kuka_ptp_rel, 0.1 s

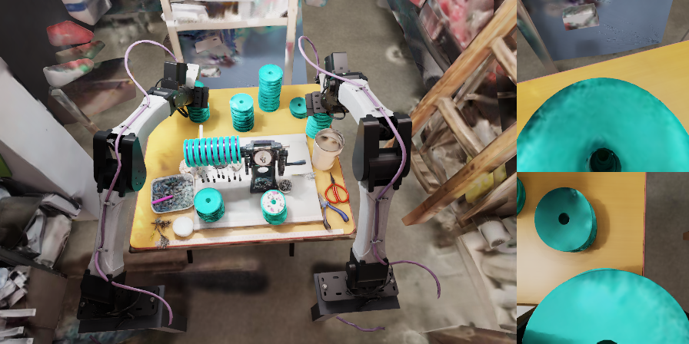R joints 1 125 105 -41 -1 -1, 538 -297 114, 47 3 -88, 4 -100 -1, 79. L joints -16 148 130 -24 0 0, 649 122 99, 71 -21 -67, -28 -96 0, 77. Camera -129 -49 878, 50 -3 -87, -7 -100 -1

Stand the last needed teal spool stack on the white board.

R: PTP_REL {A1 0.12, A2 -0.51, A3 1.65, A4 -2.05, A5 0.08, A6 -0.06}
R: GRIP(54.1)
L: PTP_REL {A1 -0.27, A2 -2.56, A3 -1.23, A4 -0.96, A5 0.54, A6 0.23}
L: GRIP(54.2)
